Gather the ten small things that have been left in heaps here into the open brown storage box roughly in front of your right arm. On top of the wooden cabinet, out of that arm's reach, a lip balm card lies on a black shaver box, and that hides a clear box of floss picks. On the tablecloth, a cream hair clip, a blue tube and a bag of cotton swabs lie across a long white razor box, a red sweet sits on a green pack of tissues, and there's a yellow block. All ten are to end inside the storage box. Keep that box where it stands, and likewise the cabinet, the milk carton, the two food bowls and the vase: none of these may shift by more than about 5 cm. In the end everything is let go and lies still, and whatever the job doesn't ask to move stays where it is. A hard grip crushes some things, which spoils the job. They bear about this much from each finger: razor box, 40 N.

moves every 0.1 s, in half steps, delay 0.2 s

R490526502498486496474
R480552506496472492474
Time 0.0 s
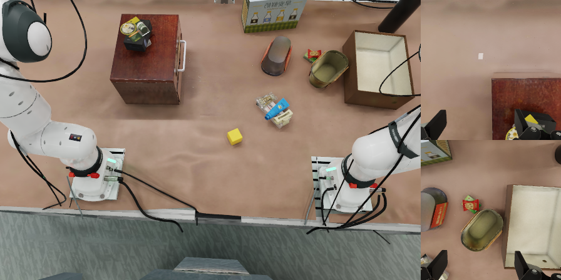C570 R643675453502600494600498490088e638608338 L395675472496600508600504498088e381609348

R472576511494460486474
R468592515494452484490
R476570512496462488500
R480568512496462490500
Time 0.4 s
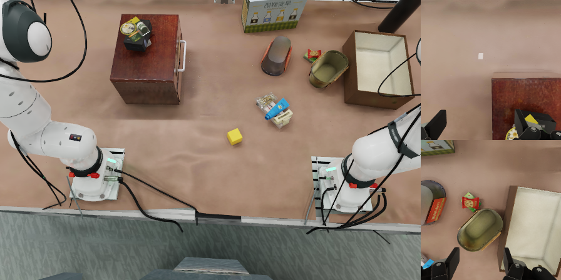C570 R640683453507599491600493506062e637609340 L395675472496600508600504498088e381609348

R482566512496458490500
R490548510496466492500
R482558510496464492500
R478568512496460494500
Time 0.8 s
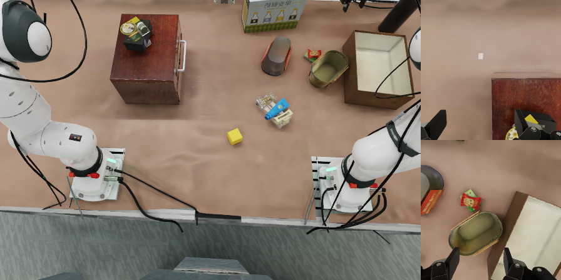C570 R636694454513599490596490525062e635610343 L395675472496600508600504498088e381609348

R484554510496466494500
R480564510494464494500
R478568512494460494500
R484554512496466496500
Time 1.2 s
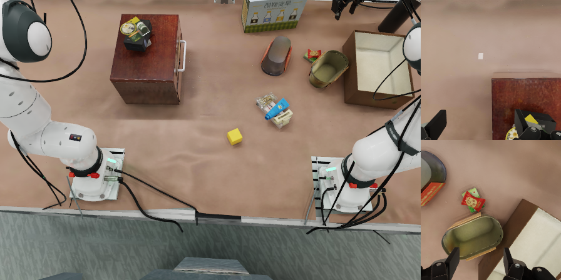C570 R633704455517598489591489541062e633612346 L395675472496600508600504498088e381609348

R480562512494464496500
R478568512494460496500
R484552512496466496500
R480562512494464496500
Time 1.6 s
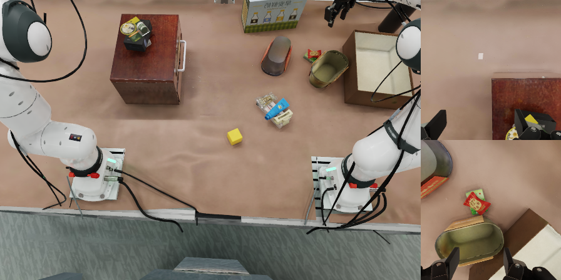C570 R630713456521597489581490557062e632615350 L395675472496600508600504498088e381609348

R478568512492460496500
R482554512494468496500
R480562512492464496500
R478570514492460496500
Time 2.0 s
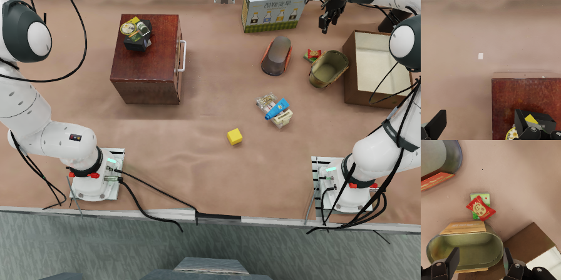C570 R626723457524596488570491571062e630618354 L395675472496600508600504498088e381609348

R482552514494466498500
R482558514492466498500
R486556514492466498500
R488554516492468496500
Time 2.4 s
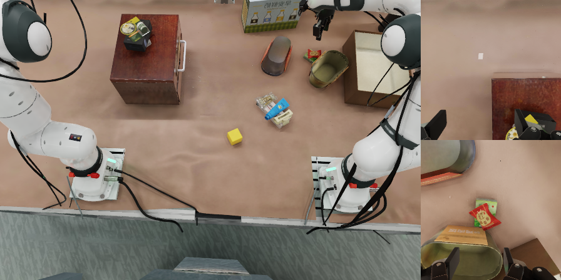C570 R623733458527596488557494582062e629621358 L395675472496600508600504498088e381609348

R490538516496476498500
R492532518496480498500
R494526518498482498500
R496522518498482498500
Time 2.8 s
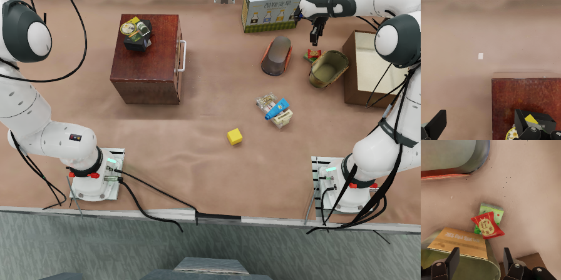C570 R622741458529595487547497588062e627624361 L395675472496600508600504498088e381609348

R496522518498484498500
R496520516498486500500
R496518516498486500500
R496518516498486500500
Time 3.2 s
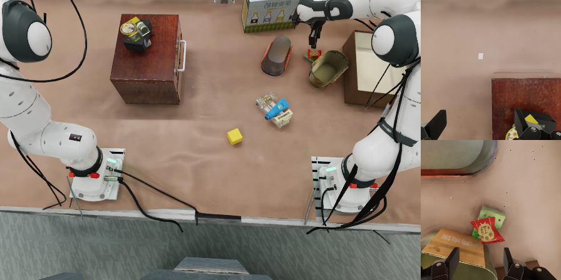C570 R622744458531594487541499591062e627626363 L395675472496600508600504498088e381609348

R496518516498486498500
R496514516500488498500
R496508516500492500500
R496502516
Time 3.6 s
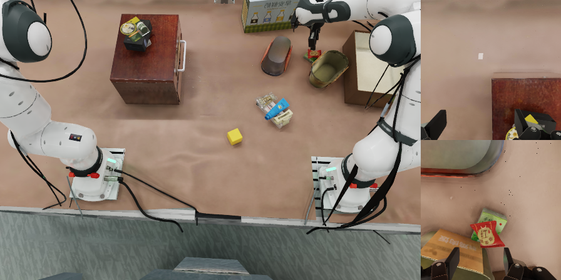C570 R622747458532594487536501593062e627627364 L395675472496600508600504498088e381609348

R496498516
R498498516
R498498514
R498500512
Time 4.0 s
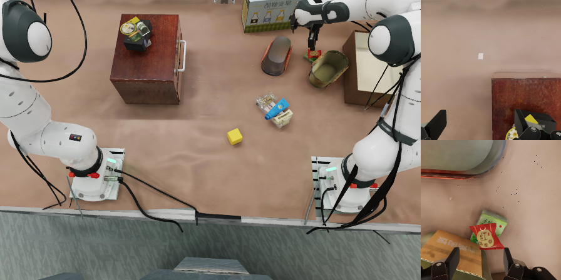C570 R621748459532594487535501594062e626628365 L395675472496600508600504498088e381609348

R500500508
R500502504
hold
hold
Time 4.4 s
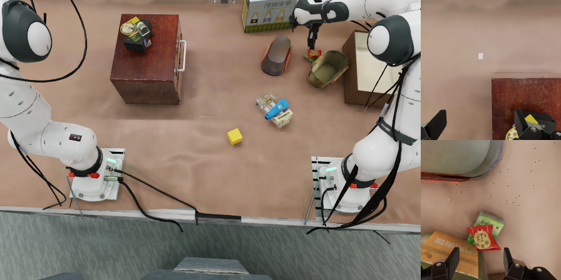C570 R621748460532594488534500594062e626628365 L395675472496600508600504498088e381609348

hold
hold
hold
hold
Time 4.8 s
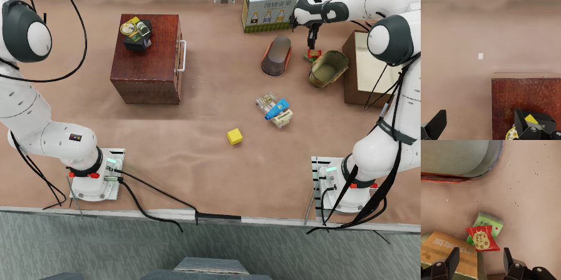C570 R621748460532594488534500594062e627629366 L395675472496600508600504498088e381609348

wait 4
R512518498
R524538496
R530556493
R528564491
R524562490
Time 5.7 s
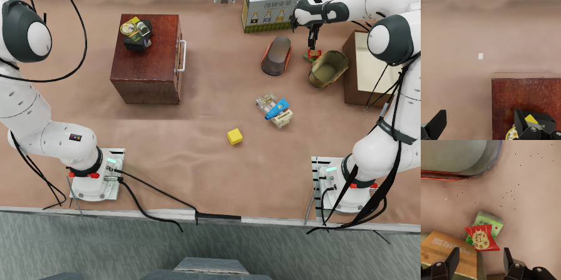C570 R623751460532594488534501594062e627630367 L395675472496600508600504498088e381609348

R518550490
R514538492
R512528492
R512522494
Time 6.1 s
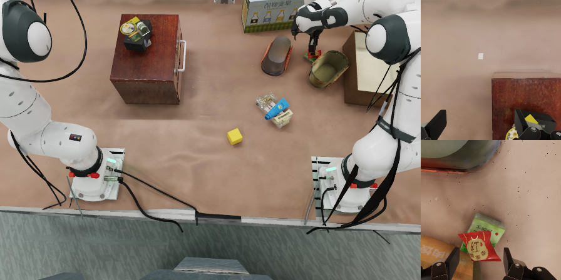C570 R626759459532594487533502594062e628632369 L395675472496600508600504498088e381609348

R512518494
R512518492
R512520488
R512520486
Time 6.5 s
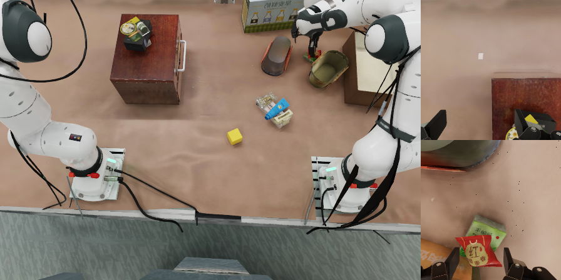C570 R627761459532594487533502594062e628633369 L395675472496600508600504498088e381609348

R510516488
R508512492
R506508494
R506506496
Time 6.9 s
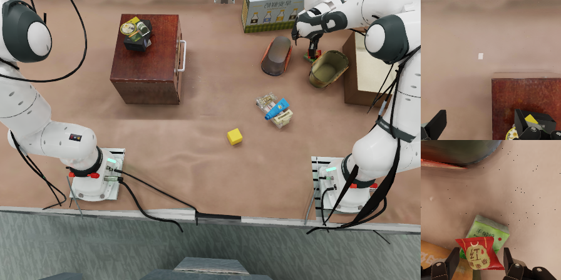C570 R627763458532594487533502594062e628633370 L395675472496600508600504498088e381609348

R506506496
R506506496
R506504494
R504502494
R502498496
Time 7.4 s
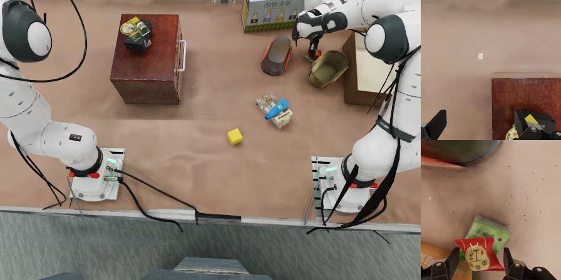C570 R628764458531594488533501594062e628633370 L395675472496600508600504498088e381609348

R498496498
R498494498
R498494498
R498494498
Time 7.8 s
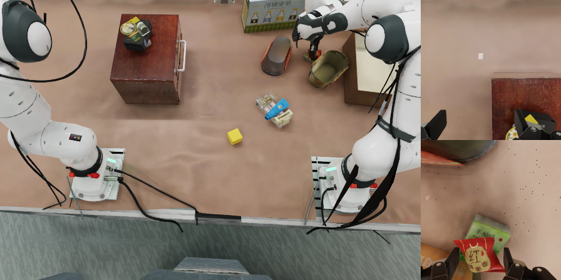C570 R628765457531594488534501594062e628633370 L395675472496600508600504498088e381609348

R500494498
R502494498
R502496498
hold
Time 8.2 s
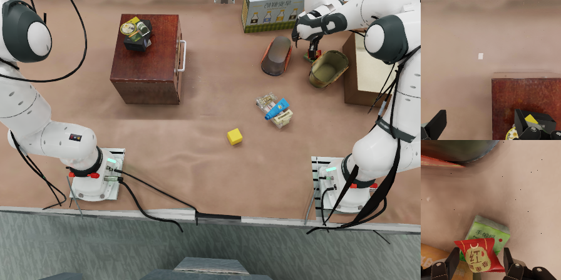C570 R628764457532594488534500594062e628633369 L395675472496600508600504498088e381609348

hold
hold
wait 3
R500500500500500500460
R500500500500500500460
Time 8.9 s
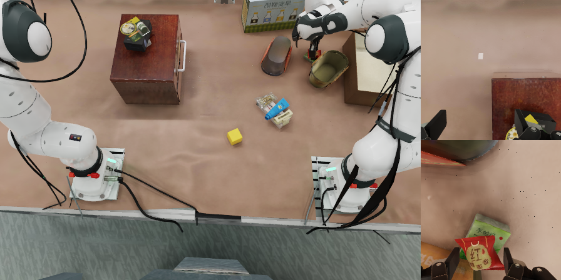C570 R628764457532594488534500594062e628633369 L395675472496600508600504498088e381609348

R500500500500500500460
R500500500500500500460
R500500500500500500467
R500500500500500500467
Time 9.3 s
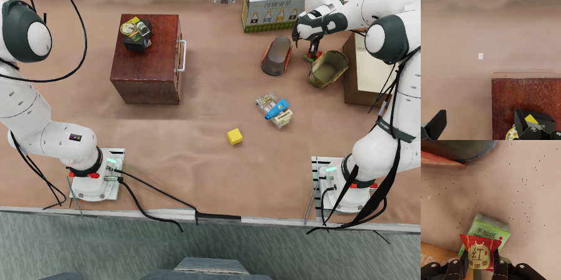C570 R628764457532594488534500594033e628632369 L395675472496600508600504498088e381609348

R500500500500500500467
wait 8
R490474506
R480448512
R476406516
R472374519498498500490
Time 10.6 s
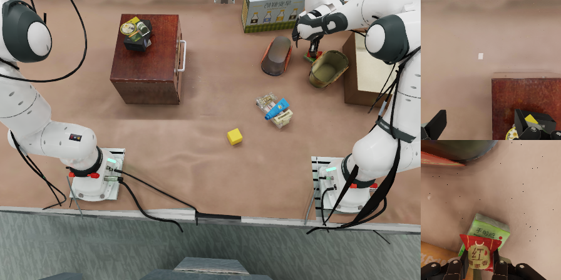C570 R628762458532594489534500594033e628631368 L395675472496600508600504498088e381609348

R494358506496494502490
R516356494494490504490
R552378473494488506490
R577398457492490508490
